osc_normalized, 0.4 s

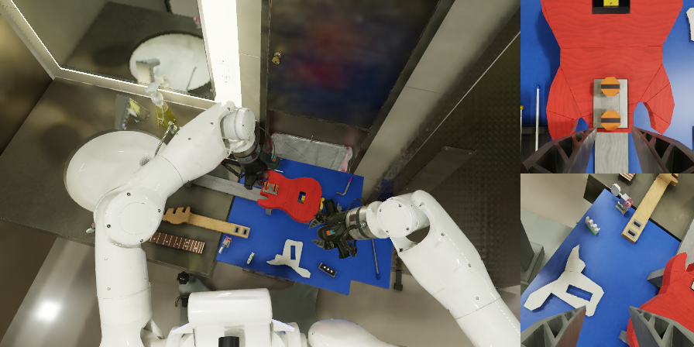R 285 -198 221, 12 51 -85, 93 25 28, 28. L 481 -69 145, -8 -28 -96, -96 29 -1, 30. Camera 40 -39 1083, 44 -2 -90, -2 -100 1

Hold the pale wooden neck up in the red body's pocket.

[0.000, 0.000, 0.000, 0.000, 0.000, 0.000, 0.32, -0.154, 0.267, -0.141, -0.188, 0.059, 0.015, -0.08]
